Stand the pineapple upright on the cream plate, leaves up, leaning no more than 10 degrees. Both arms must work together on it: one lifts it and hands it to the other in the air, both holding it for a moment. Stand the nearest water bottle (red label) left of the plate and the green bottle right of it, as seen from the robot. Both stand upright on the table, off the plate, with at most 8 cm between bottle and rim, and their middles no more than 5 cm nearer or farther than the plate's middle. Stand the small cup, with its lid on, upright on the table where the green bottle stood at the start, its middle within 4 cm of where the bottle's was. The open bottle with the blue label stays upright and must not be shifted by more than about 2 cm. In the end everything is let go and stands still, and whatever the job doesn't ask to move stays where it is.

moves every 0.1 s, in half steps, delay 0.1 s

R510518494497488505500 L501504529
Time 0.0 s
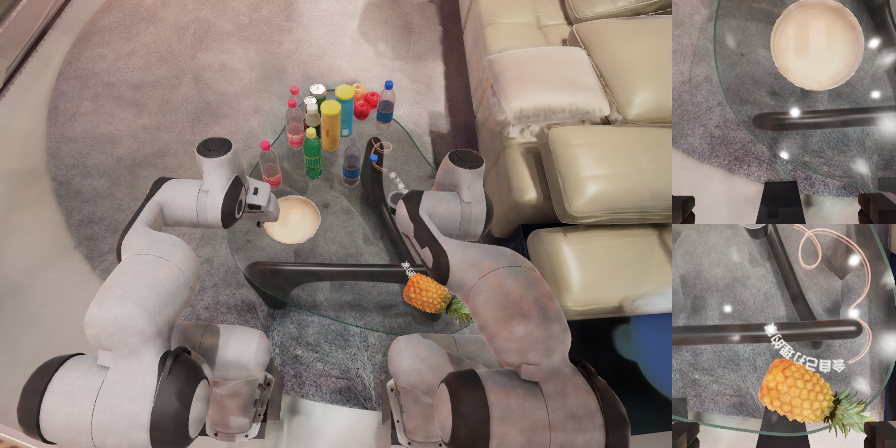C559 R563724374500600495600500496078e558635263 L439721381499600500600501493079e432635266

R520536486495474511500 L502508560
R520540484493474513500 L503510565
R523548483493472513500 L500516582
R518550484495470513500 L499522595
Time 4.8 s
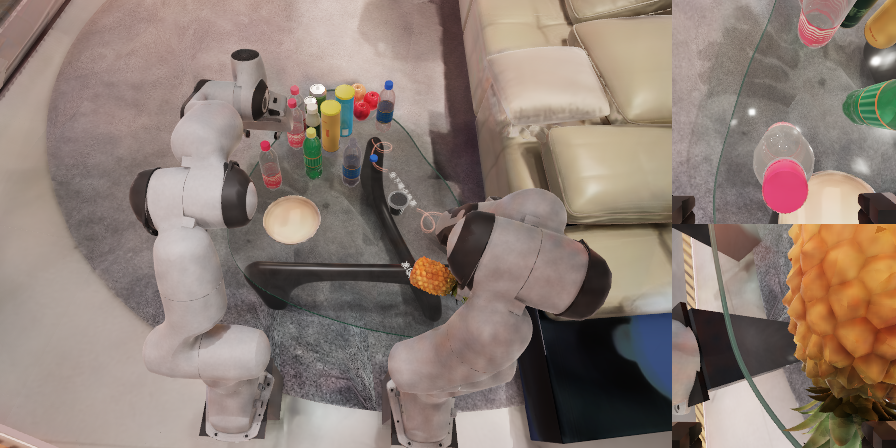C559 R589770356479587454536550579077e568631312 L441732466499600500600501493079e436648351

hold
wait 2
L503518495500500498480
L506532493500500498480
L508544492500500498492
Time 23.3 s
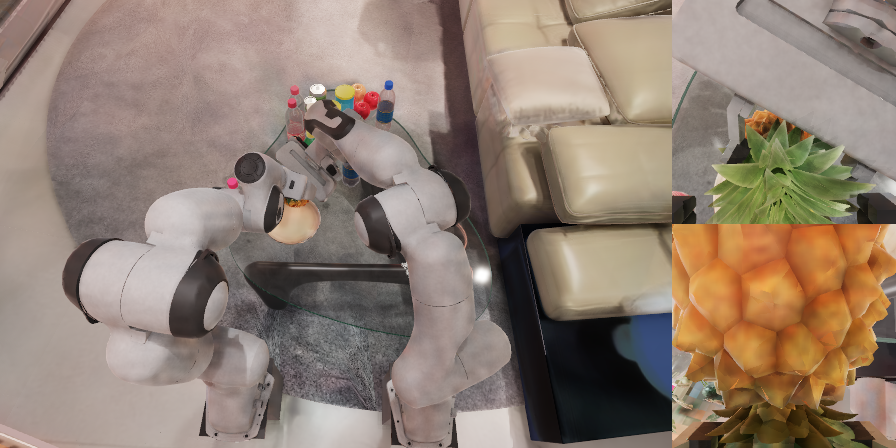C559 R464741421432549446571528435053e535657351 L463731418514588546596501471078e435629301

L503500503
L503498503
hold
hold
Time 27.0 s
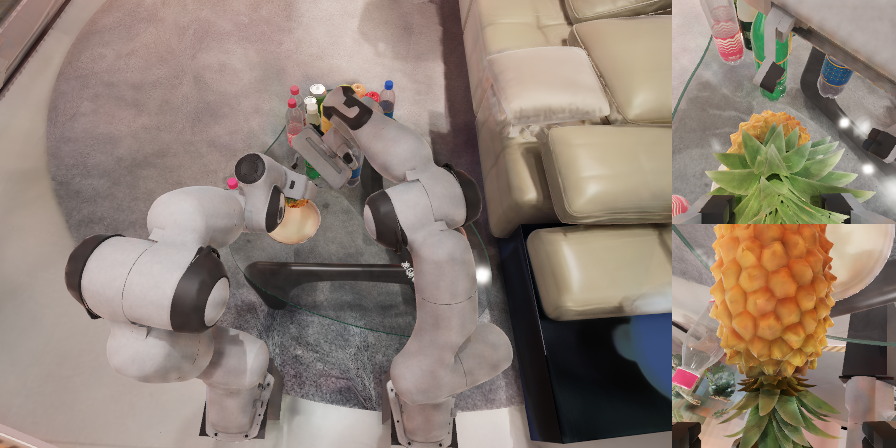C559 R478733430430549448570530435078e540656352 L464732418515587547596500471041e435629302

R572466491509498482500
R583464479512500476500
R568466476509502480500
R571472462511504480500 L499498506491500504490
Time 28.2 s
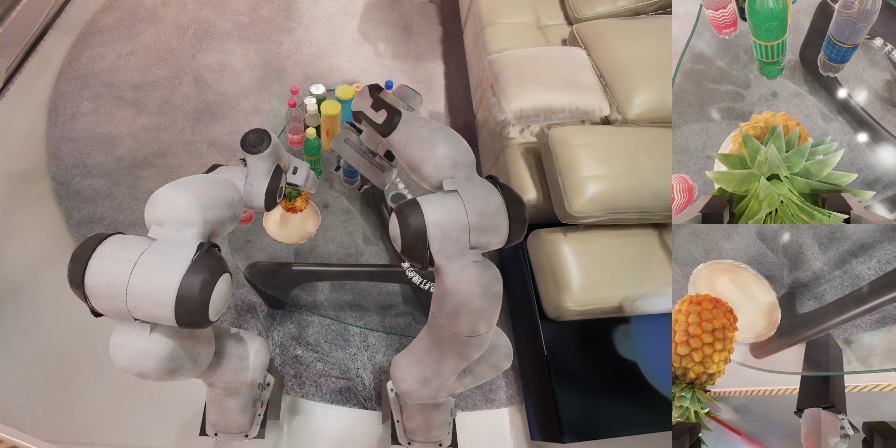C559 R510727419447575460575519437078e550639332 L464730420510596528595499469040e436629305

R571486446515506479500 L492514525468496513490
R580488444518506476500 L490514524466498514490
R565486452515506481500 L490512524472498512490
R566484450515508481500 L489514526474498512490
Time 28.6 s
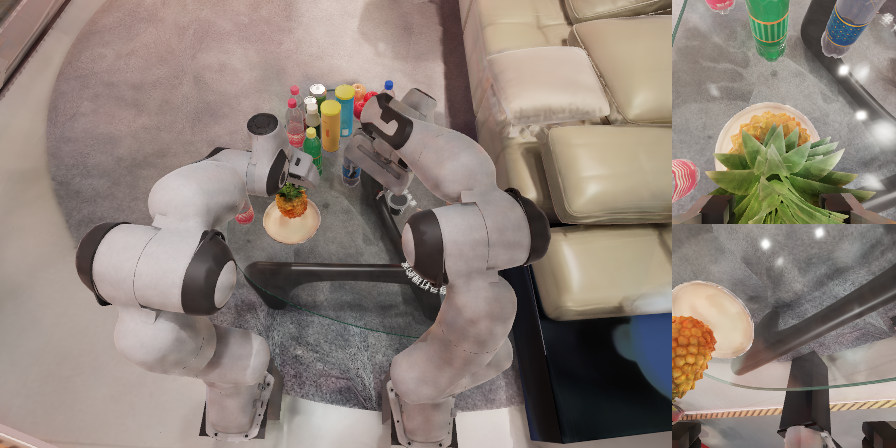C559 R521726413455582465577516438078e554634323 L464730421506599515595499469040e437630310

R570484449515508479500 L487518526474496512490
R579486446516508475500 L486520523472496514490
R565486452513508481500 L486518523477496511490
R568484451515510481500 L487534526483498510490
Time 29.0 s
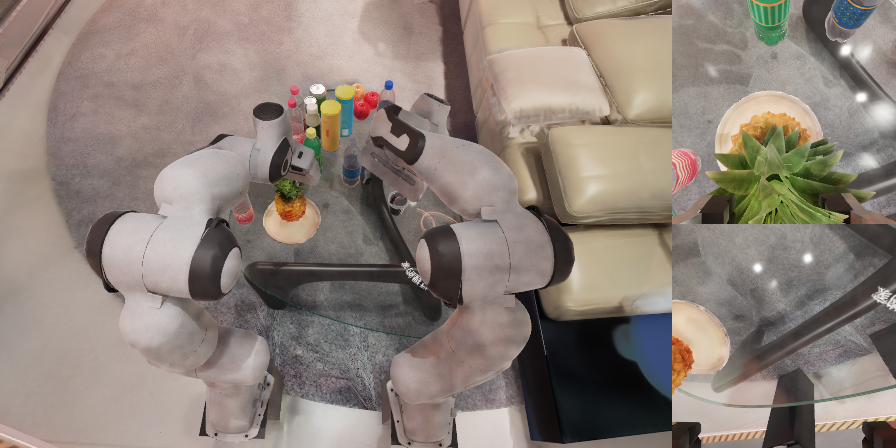C559 R532725407463588471578512438078e558631313 L464732423503600505595498470040e438631315

R574484452517510480500 L487550528488498507490
R583486448518510476500 L485564527490498508490
R567486455515510481500 L485558525492498506490
R567484453515510481500 L486560523497498505490
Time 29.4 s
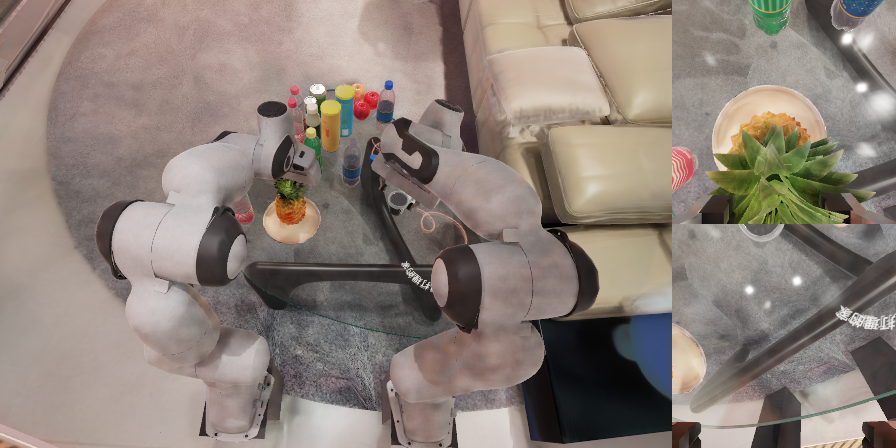C559 R543724401472593478578509438078e562629302 L464738425502600501595498470040e439632321

R572486452517510480500 L487562519499498506490
R582486450518510476500 L488568516499498506490
R566488459517510482500 L487558511499498506490
R566486457517510482500 L485542509499498506490
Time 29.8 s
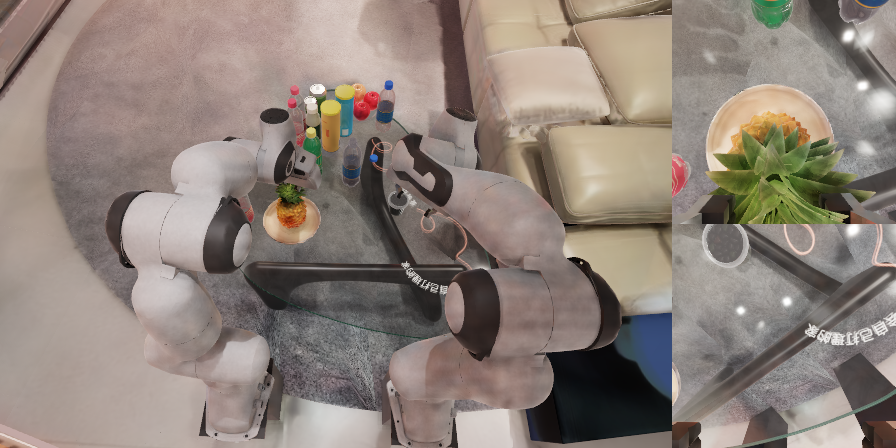C559 R554723396481597484578505437078e564629292 L464746427502600500595498470040e440634326

R566486457517510482500 L486526507499498506490
R571488456517510480500 L486522505499498506490
R564488458517510482500 L486522505499498506490
R543490469514508487500 L486522505499498506490
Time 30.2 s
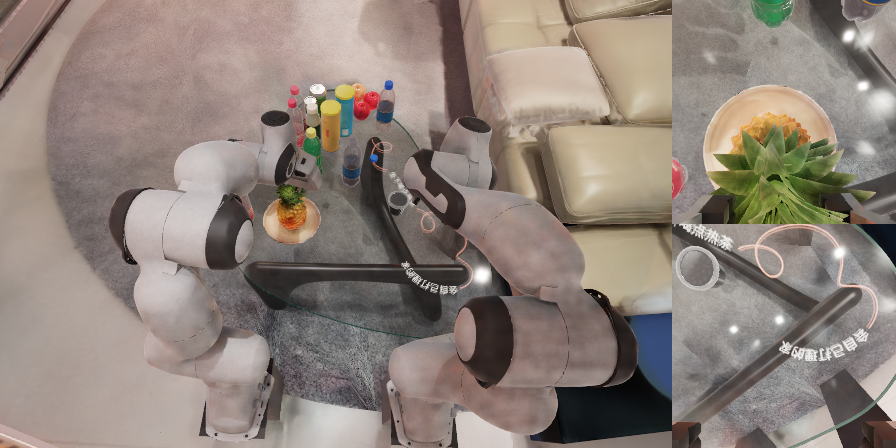C559 R564722390490599490577502436078e566630283 L464746427502600501595498470040e440634327

R533490475513508489500 L487522503499498506490
R528492480511506488500 L485522502
R529494484511506488500 L485522502
R526494486511508490500 L487522501
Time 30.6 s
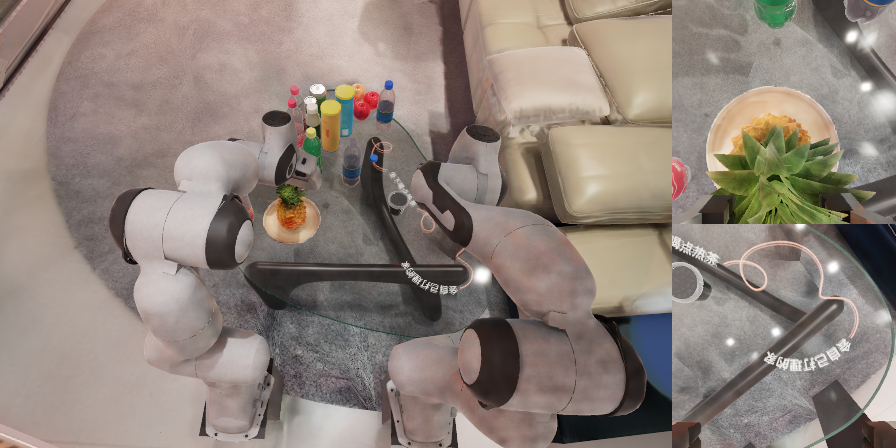C559 R569721387494600494577501436078e566631276 L464746427501600501596500470040e440634327

R524494487510508492500 L489522501
R521494489508508492500 L490522500
R521494489508506492500 L490522500
R521494491508506492500 L490522500
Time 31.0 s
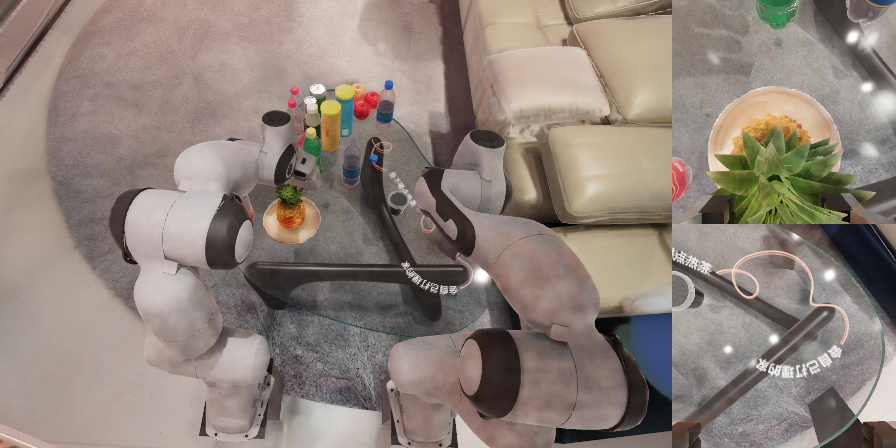C559 R572721385497600496576500435078e566632273 L463746427501600502596500470040e440634327

R518494492508506492500 L490522500
R514496495508506494500 L490522500
R507496496505506495500 L490522500
R504496499505506497500 L490522500
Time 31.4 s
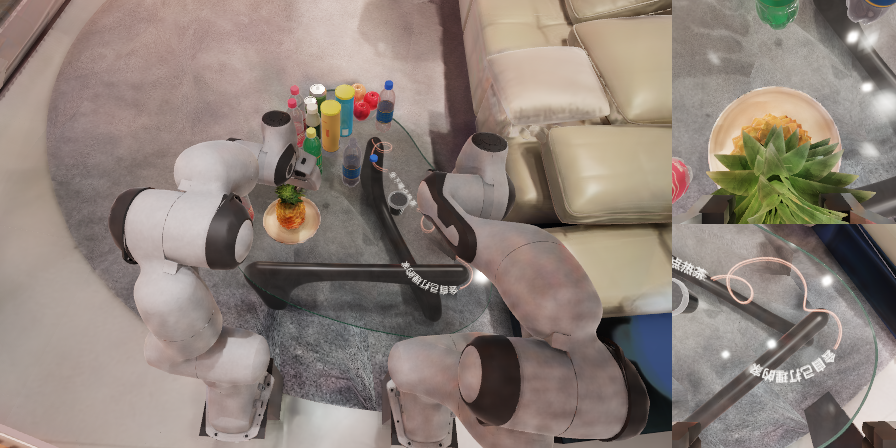C559 R574721384499600498576499435078e566632271 L463746428501600502596500470040e440634327

R504496501505506497500 L490522500
R504496501505506497500 L490522500
R504496501505506497500 L490522500
R504496501505506497500 L490522498
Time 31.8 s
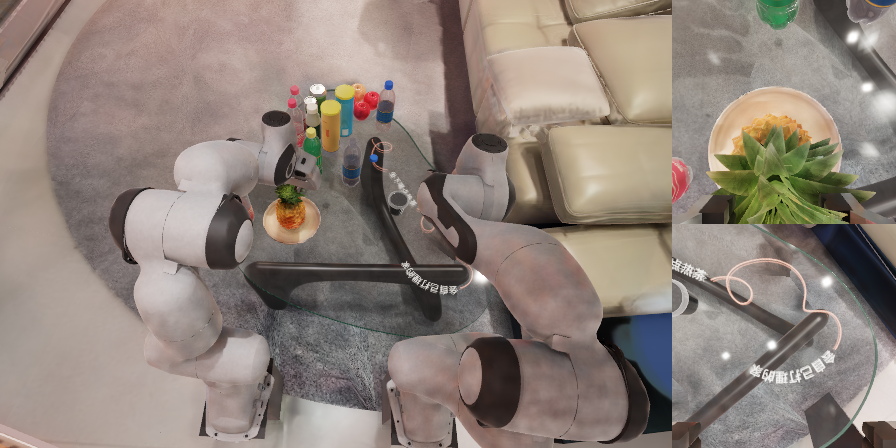C559 R574720384499600499575500434078e566632270 L463746428501600502596500470040e440634327

L492522498
L492522498
L492522498
L492522498
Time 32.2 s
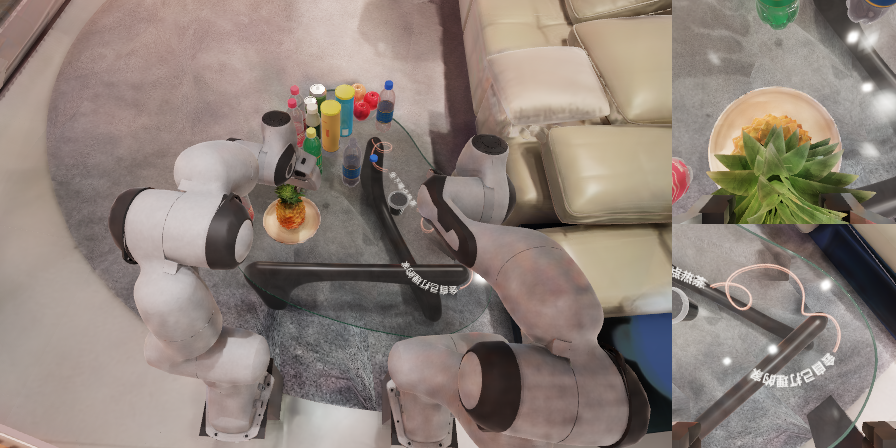C559 R574720384500600500574500433078e566633269 L463746428501600502596500470040e440634327

L492522498
L492522498
L492522498
L480514499496498493490
L469504501496498484490
L471504499496500484539
L478504499497502487539
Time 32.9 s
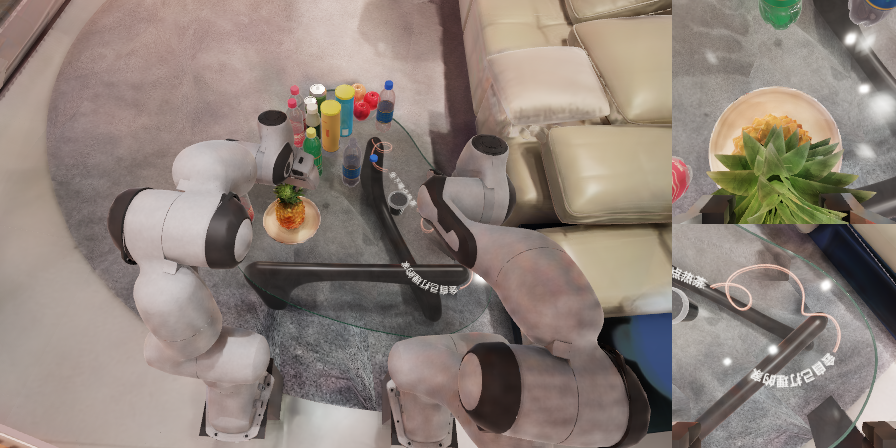C559 R574720384500600501574500433078e566633269 L461746428504600501596496472040e439634328

L493504496498502493538
L505500495498504493517
L511494497500504494500
L511490497500504494500
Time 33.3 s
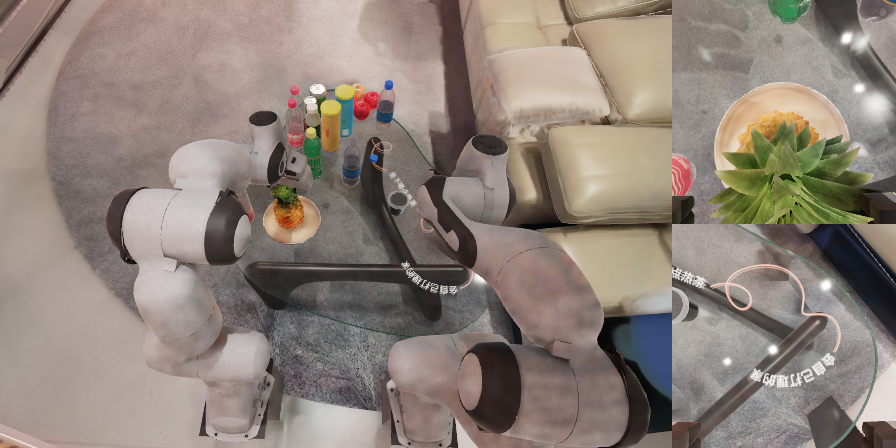C559 R574720384500600501574500433078e566633269 L459748428506600499596494472079e438635329

L507490498
L505490497
L502490499
L500490498
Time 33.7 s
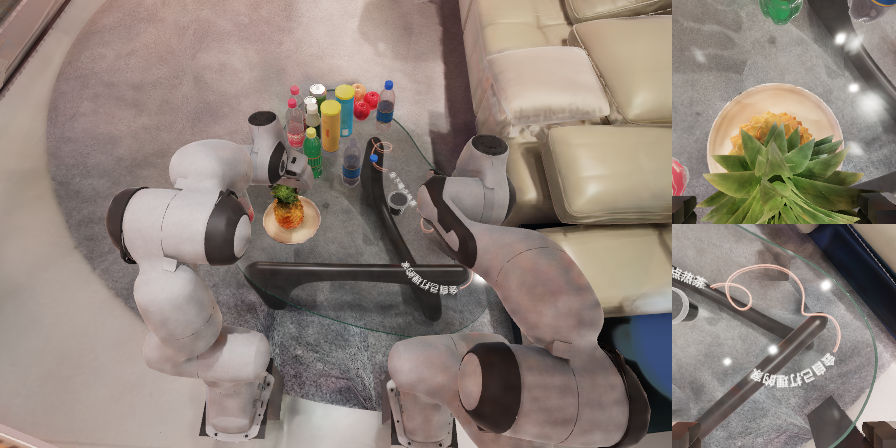C559 R574720384500600501574500433078e566633269 L460748428508600499595492471078e438634328

L500460498
L500432498
L504398509
L507376520
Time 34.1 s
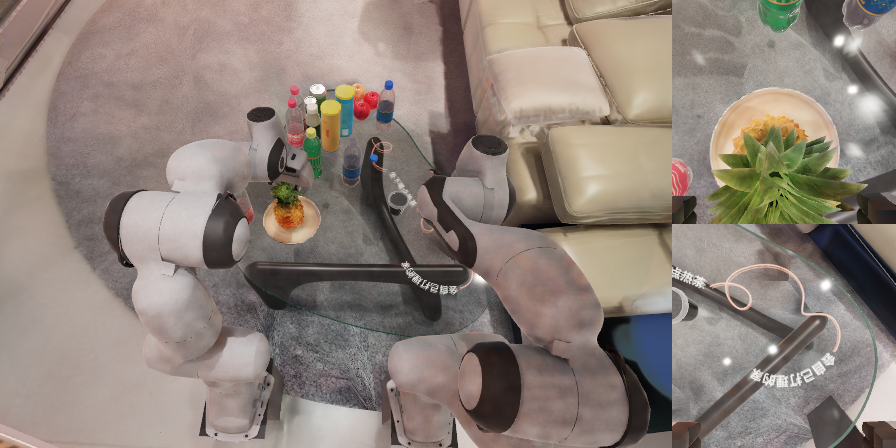C559 R574720384500600500574500433078e566633269 L460741429508600500595492470078e438634326

L516398545498498501500
L523432565497498505500
L528468577496496507500
L532500588496496509500
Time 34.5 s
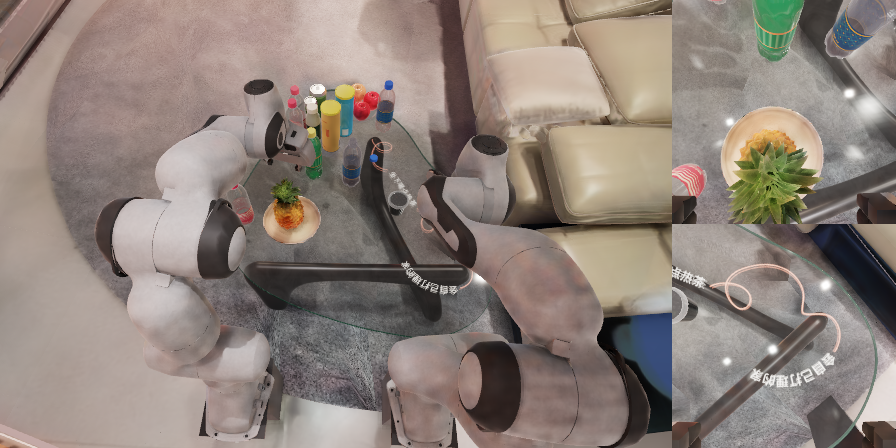C559 R574720384500600500574500433078e566633269 L463725435509600502595492469078e438633324

L533518599493496511500
L534528605493496511500
L533528609493496511500
L534528612495496511500
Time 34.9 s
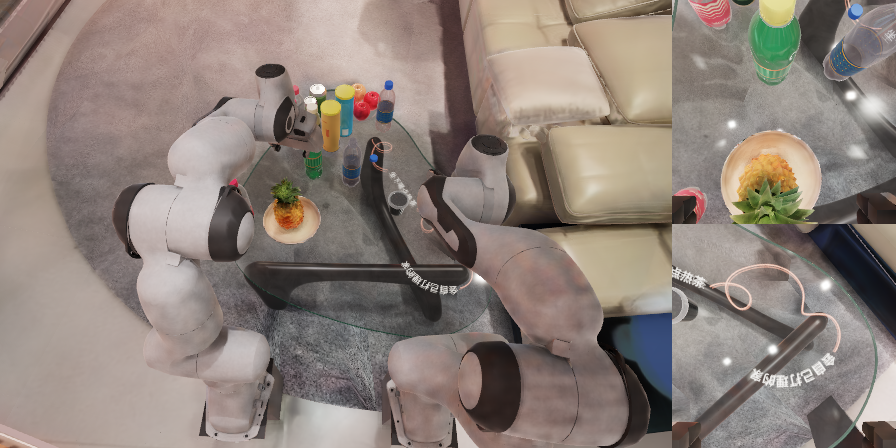C559 R574720384500600500574500433078e566633269 L468725447508600502595493469078e440638334

L532524611495496511500
L532522611495496511500
L529522606495494511500
L525522597495494511500
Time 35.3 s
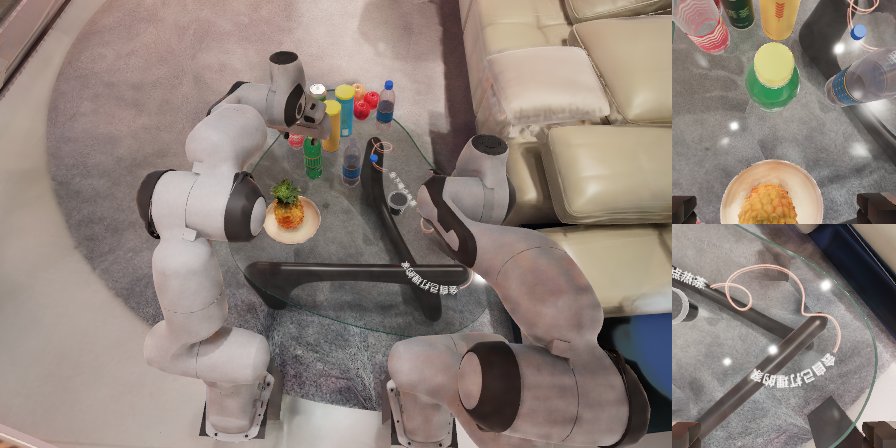C559 R574720384500600500574500433078e566633269 L473726461506600501595495468078e443645346

L520522585497494512500
L511520563498494510500
L507518553498494510500
L505516547498494510500
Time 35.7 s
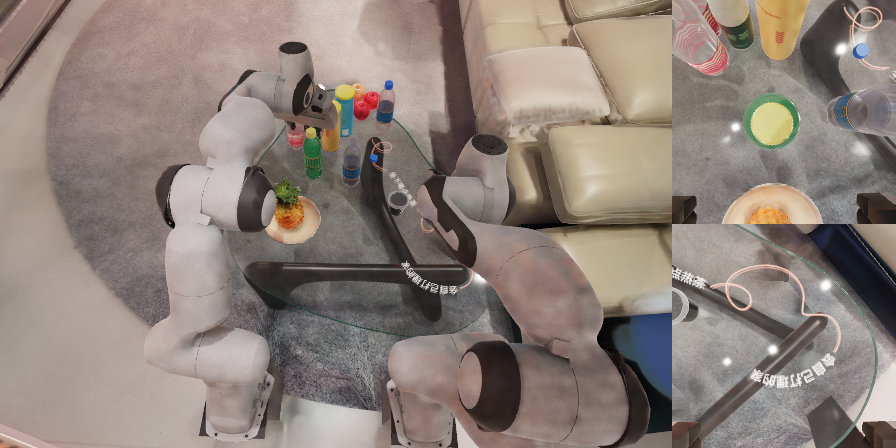C559 R574720384500600500574500433078e566633269 L476728469505600501595495469078e445652354

L504514542497496512500
L503514538497496512500
L503514536498494510500
L502516533498494510500
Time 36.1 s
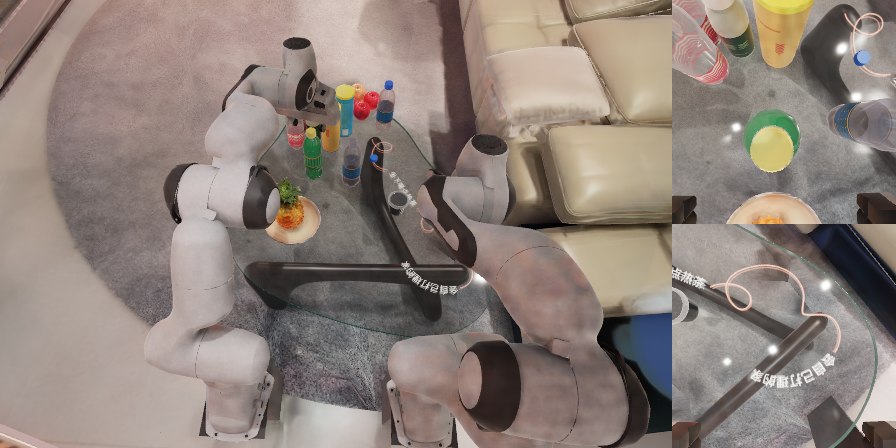C559 R574720384500600500574500433078e566633269 L478728473505600500595496468078e446656358

L500516533500494510500
L500516533500494510500
L498516526500494510500
L495514519498494510500
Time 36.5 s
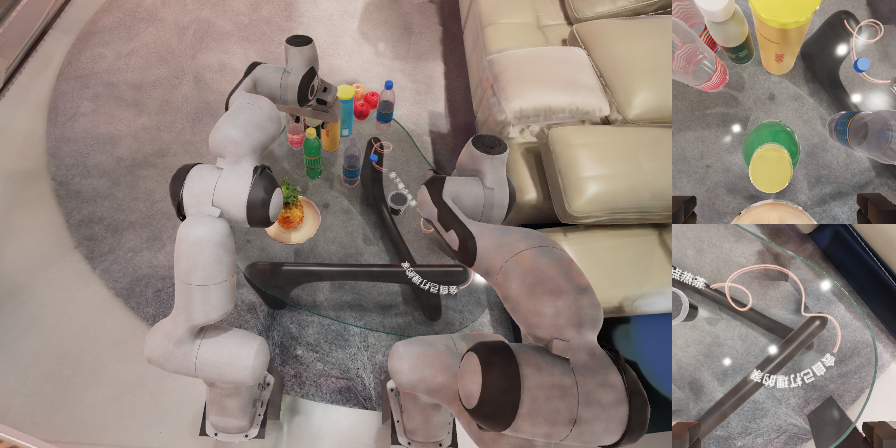C559 R574720384500600500574500433078e566633269 L479728476505600501595496468078e447659360

L494514515498494510500
L493514513498494510500
L491514510498494510500
L492514508500494510500
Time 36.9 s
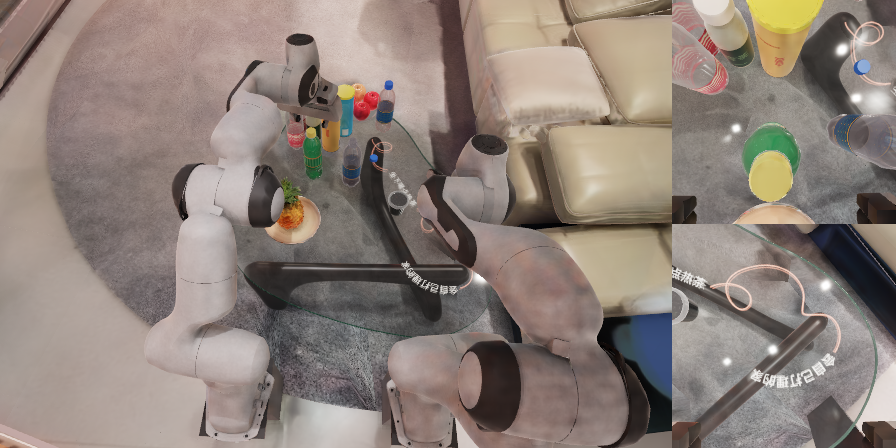C559 R574720384500600500574500433078e566633269 L479728477504600500595496469078e447661361

L494512509500496510500
L497508505499496506500
L499504504
hold
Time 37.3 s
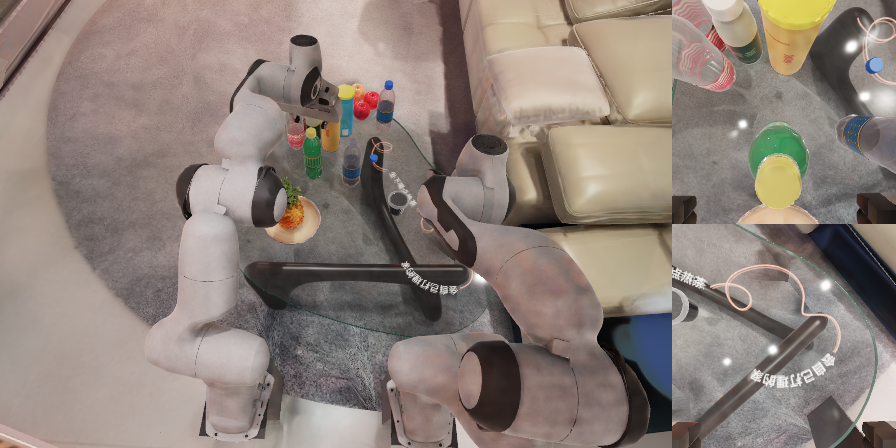C559 R574720384500600500574500433078e566633269 L478730478500600499596500471078e448662363

hold
L498498500
hold
hold
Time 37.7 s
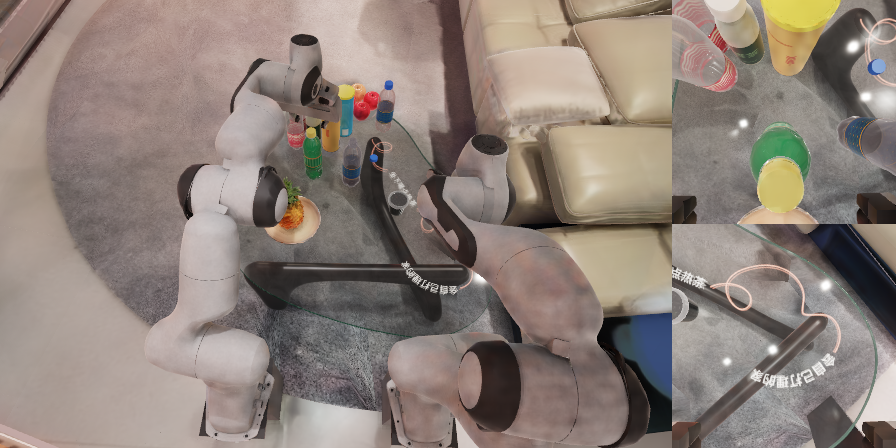C559 R574720384500600500574500433078e566633269 L478730478500600500596500471078e448663363

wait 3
L501518496500502500481
L501532494500502500481
L502544492500502500492
L501540494502502500510
L502536499
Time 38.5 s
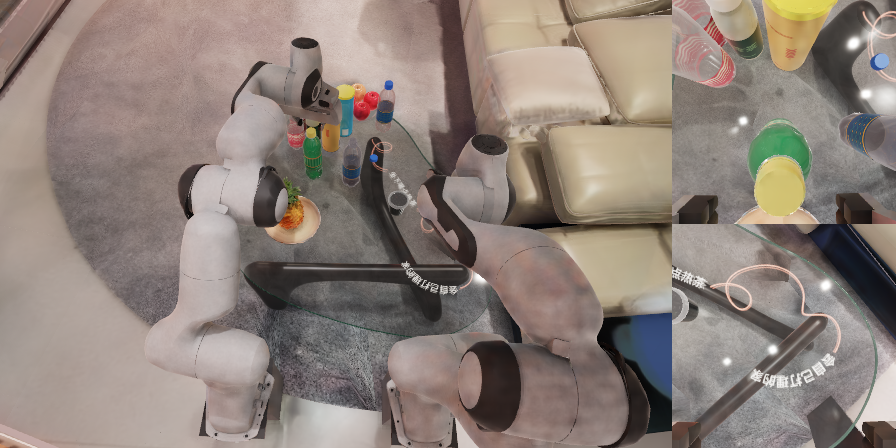C559 R574720384500600500574500433078e566633269 L478734477500600498596500471058e448664363

L502530500
L502526500
L502526500
L501526502
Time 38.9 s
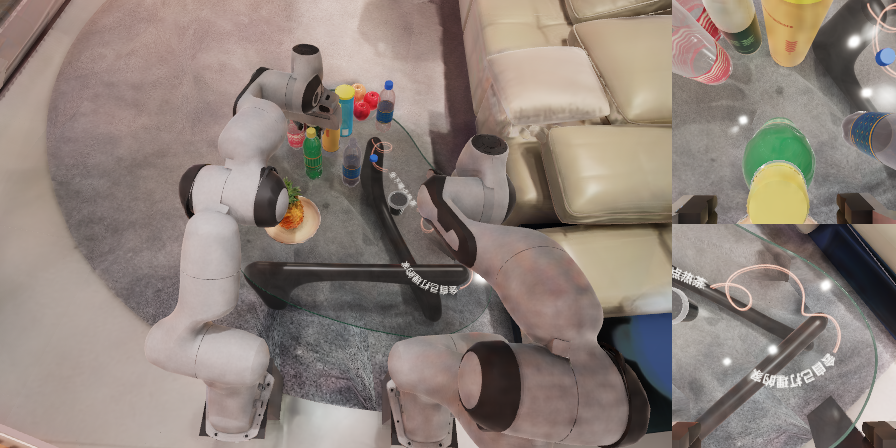C559 R574720384500600500574500433078e566633269 L478738477499600498596500471058e448664364

L501526502
L501526502
L501520502
L501512502
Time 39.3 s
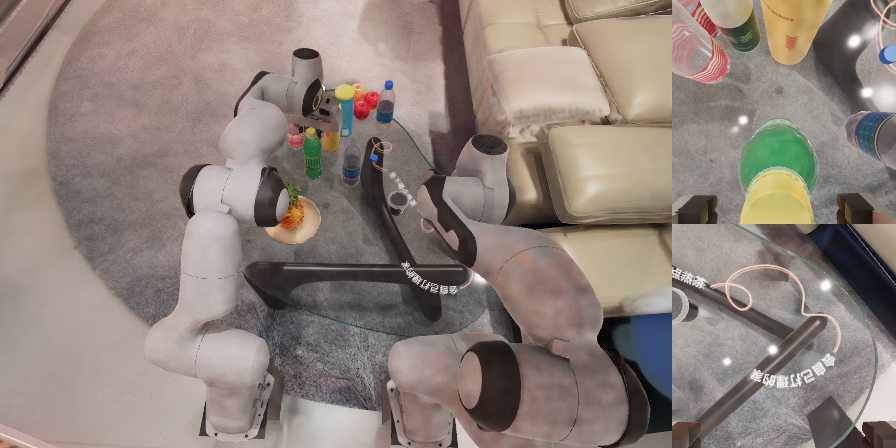C559 R574720384500600500574500433078e566633269 L478741477499600498596500471058e448665364

L501508502
L501504502
L501504502
L501504502
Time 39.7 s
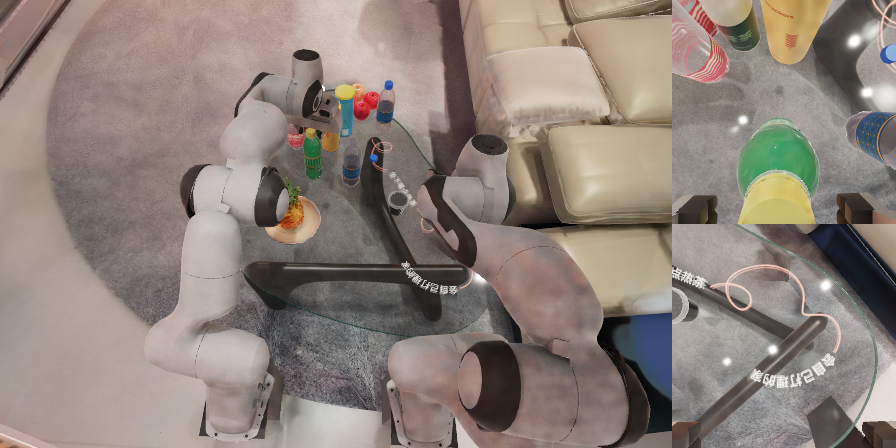C559 R574720384500600500574500433078e566633269 L478741477499600498596500471058e448665364

L500504500
hold
hold
L499496496
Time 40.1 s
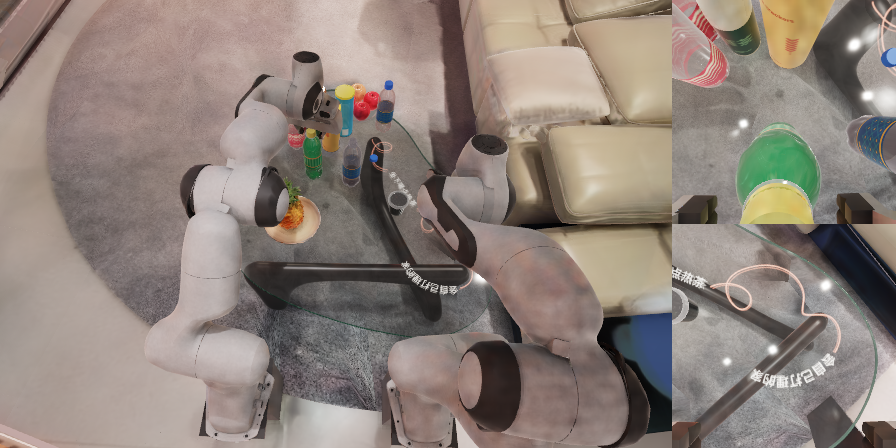C559 R574720384500600500574500433078e566633269 L478742478500600500596500471058e448665364

L499494496
L499494496
L499496496
hold
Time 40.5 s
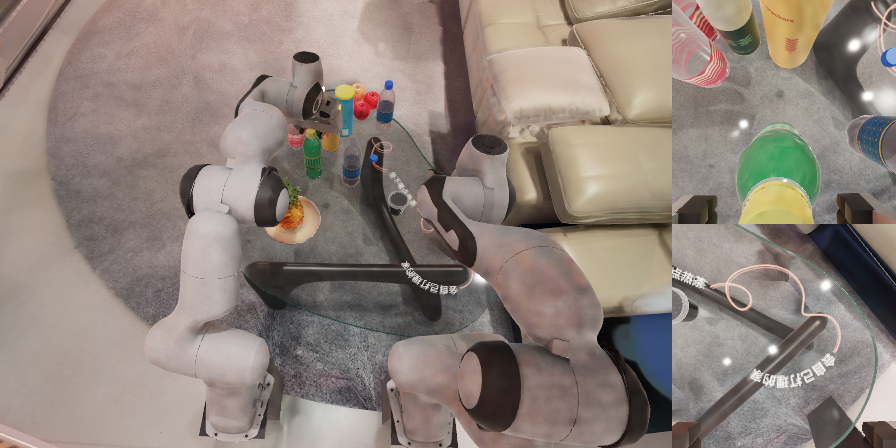C559 R574720384500600500574500433078e566633269 L478741478500600500596500471058e448664364

hold
hold
hold
hold
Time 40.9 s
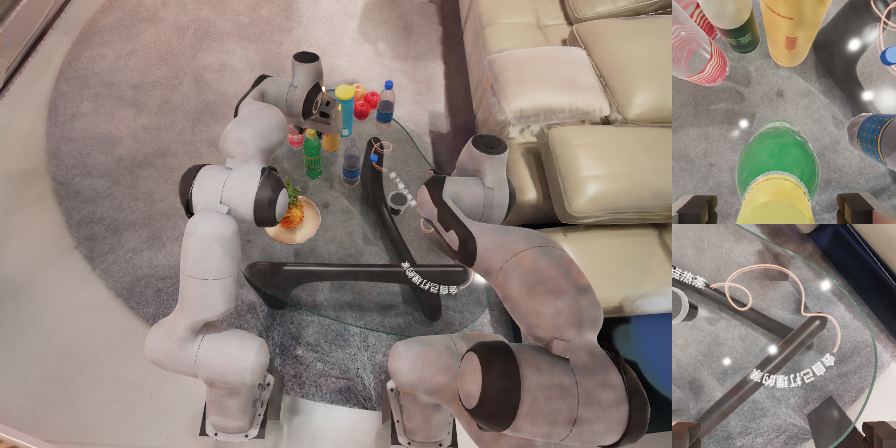C559 R574720384500600500574500433078e566633269 L478742477500600500596500471058e448664364

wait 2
L500500502500500500491
L500500502500500500491
L500500502500500500483
L500500502500500500483
L500500502500500500491
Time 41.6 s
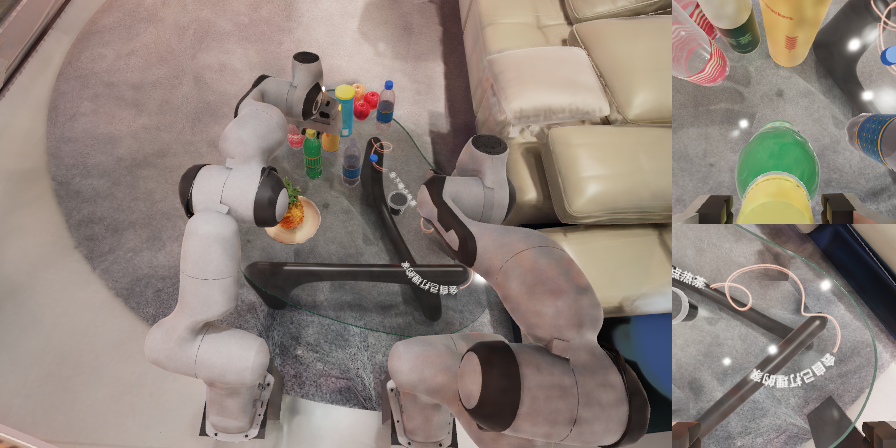C559 R574720384500600500574500433078e566633269 L478742477500600500596500471030e448664364

L500500502500500500483
L500500502500500500491
L500500502500500500491
L500500502500500500491
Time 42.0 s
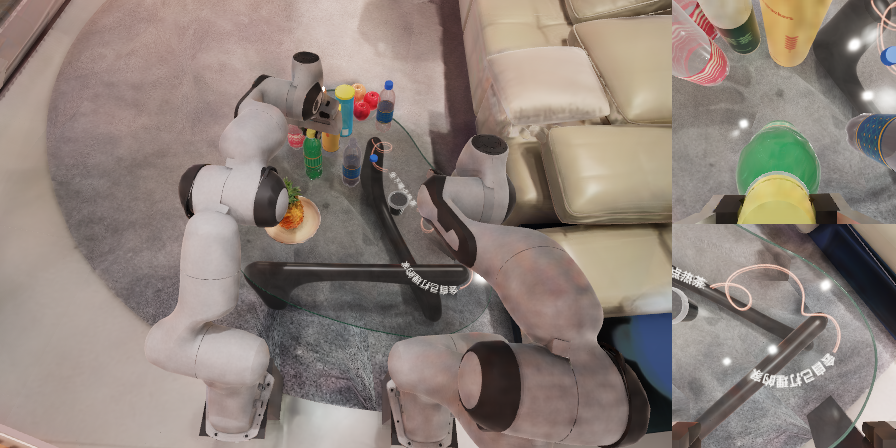C559 R574720384500600500574500433078e566633269 L478742477500600500596500471030e448664364

hold
L502464500
L502428499
L513416474500502500490
L522408446500504500490
L532414421498506500490
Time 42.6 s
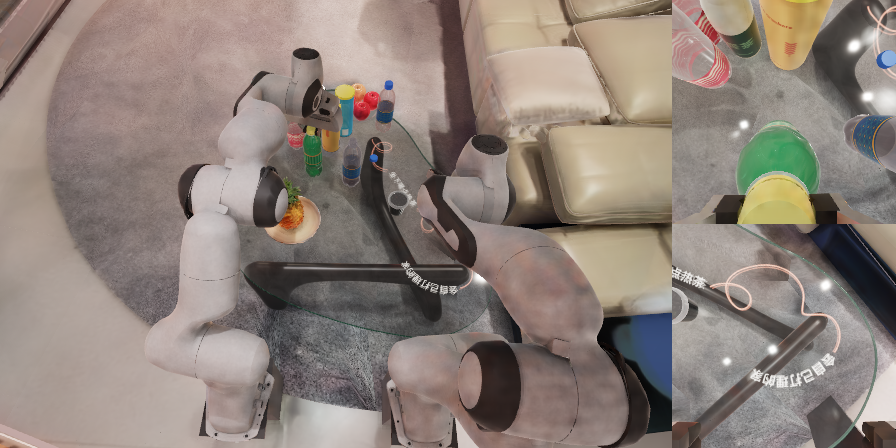C559 R574720384500600500574500433078e566633269 L479736477500600501595501470030e448661361

L537436400498508500490
L538456388496508499490
L538472382498508500490
L528478404
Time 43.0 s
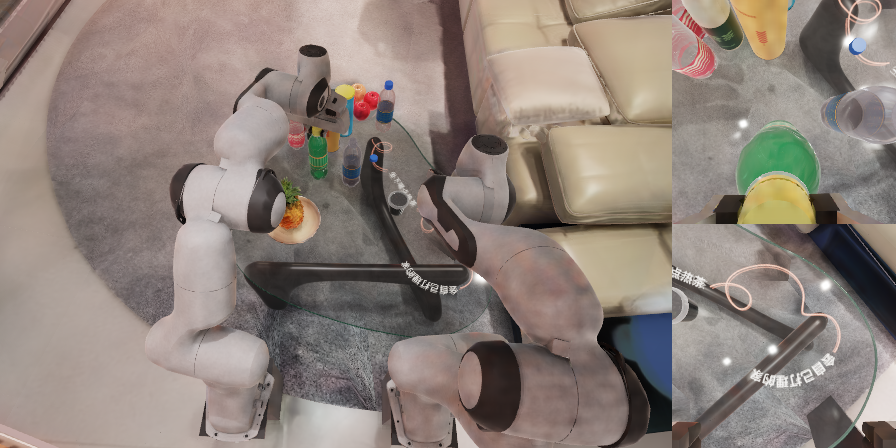C559 R574720384500600500574500433078e566633269 L485730465499600499594500465030e449653354

L528480406500504498490
L528480404502504499490
L531478399502506499490
L528478412
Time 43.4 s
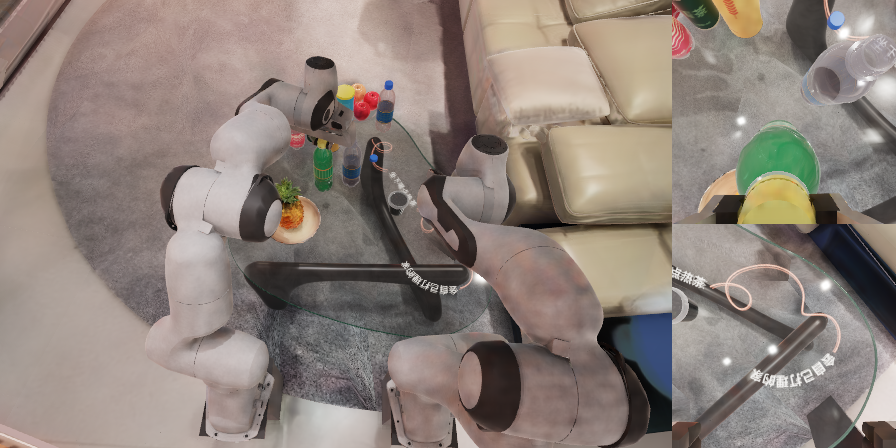C559 R574720384500600500574500433078e566633269 L489731453499600498592500461030e448646346

L531476409502504499490
L531476407503504497490
L535476400505506497490
L529476415
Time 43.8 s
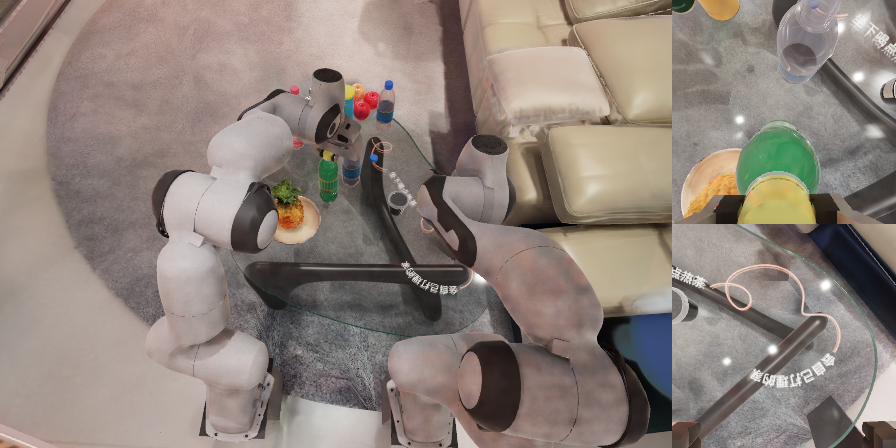C559 R574720384500600500574500433078e566633269 L494731442499600498591500458030e448641339

L529490415503502497490
L527502418503502497490
L526510422503502497490
L524510430
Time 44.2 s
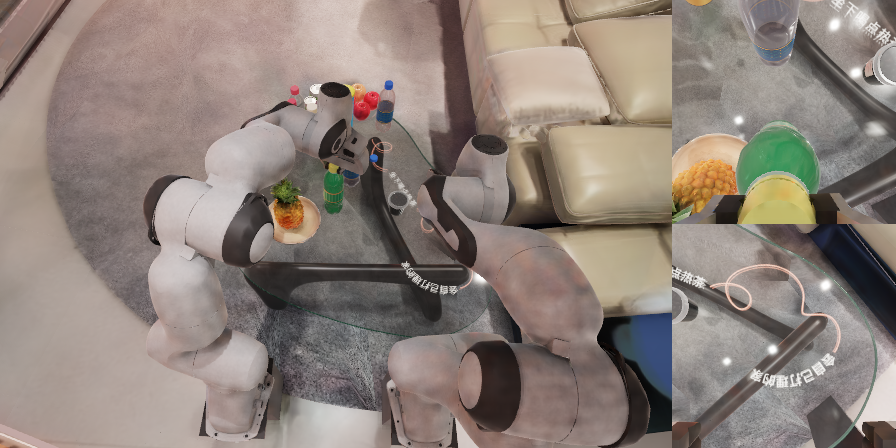C559 R574720384500600500574500433078e566633269 L498733431498600499589501455030e448638333

L518512451
L512512468
L507510481
L505508489
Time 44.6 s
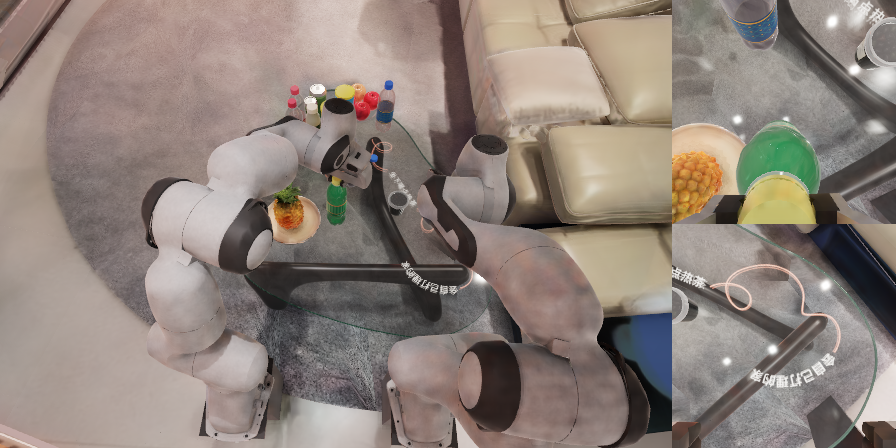C559 R574720384500600500574500433078e566633269 L499738426499600499589501454030e448637331

L508504494
L509504496
L509504498
L511506499
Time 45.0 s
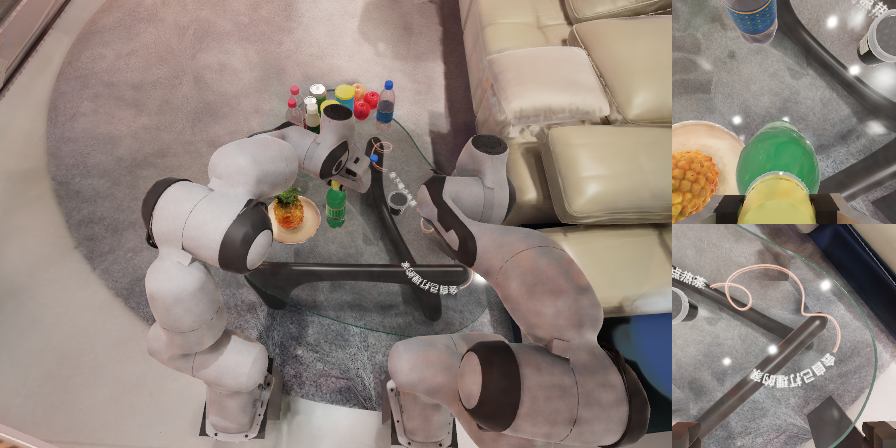C559 R574720384500600500574500433078e566633269 L499740425499600499589501454030e448637331

L510506500
L510500500
L510496500
L510496500
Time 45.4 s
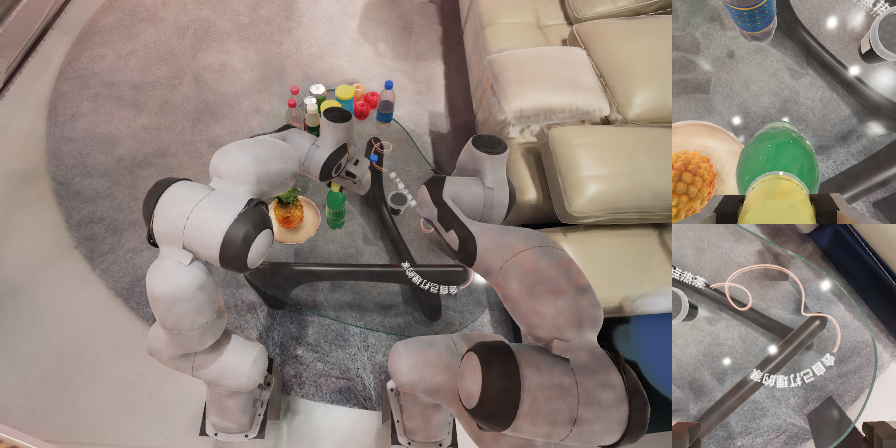C559 R574720384500600500574500433078e566633269 L499742425499600499589500454030e448637331

L510496500
L510496500
L510496500
L508496500
L506496500
L504496501
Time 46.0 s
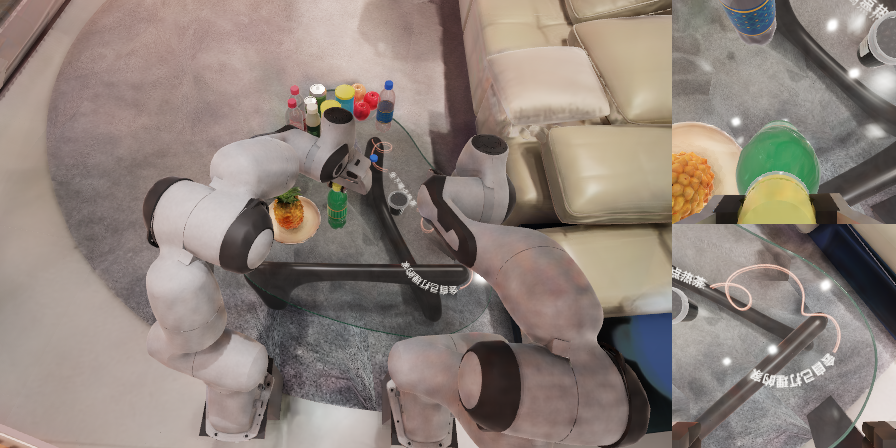C559 R574720384500600500574500433078e566633269 L500742425500600500589500455030e448637331

hold
hold
hold
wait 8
L498500500500502500529
